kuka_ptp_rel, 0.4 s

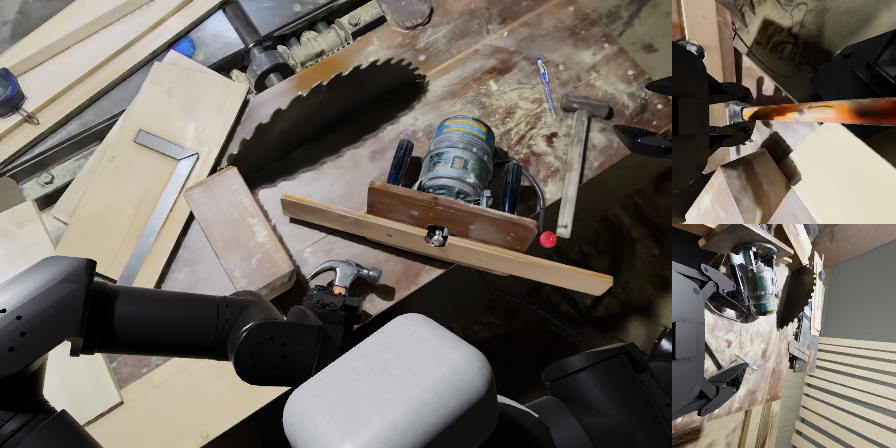R joints 4 -44 -57 -111 4 53 95, 379 -558 230, 73 39 -56, 48 -88 2, 92. L joints 71 154 58 -139 -36 1 -61, 276 -27 58, 30 -22 -93, 57 82 -1, 25. Camera 151 24 963, 26 -10 -96, -34 -94 0

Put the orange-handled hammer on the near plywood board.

L: PTP_REL {A1 -7.45, A2 -8.28, A3 -4.73, A4 -2.49, A5 -13.24, A6 -19.86, A7 16.50}
L: GRIP(0.0)
